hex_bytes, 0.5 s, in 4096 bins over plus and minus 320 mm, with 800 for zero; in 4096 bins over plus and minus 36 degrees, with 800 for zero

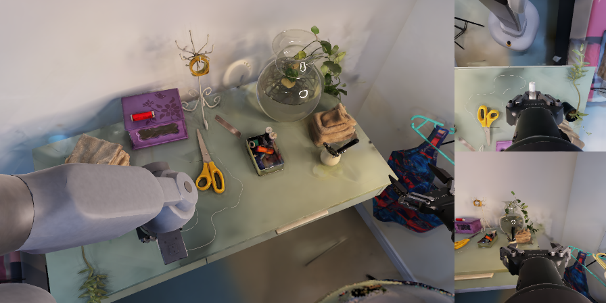R 425 717 395, -29 26 92, 95 0 30, 102. L -154 790 258, -18 98 12, -92 -12 -38, 18. Camera 846, 0 85 53, 100 0 0

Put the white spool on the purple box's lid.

80080080080080080000052967877F8957A2783FFF
